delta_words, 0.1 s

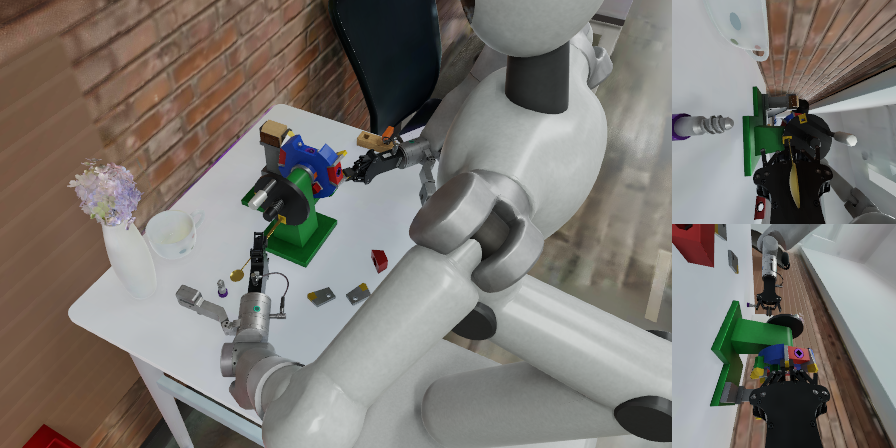R 24 850 930, -84 -11 -54, 20 -97 -11, 7. L -151 887 771, 1 -6 100, -3 -100 -6, 2. Camera 983, 0 73 68, 100 0 0

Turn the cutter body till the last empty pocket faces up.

R right 0 tipaway 0 close 7 L right 3 away 5 tipaway 0 close 2
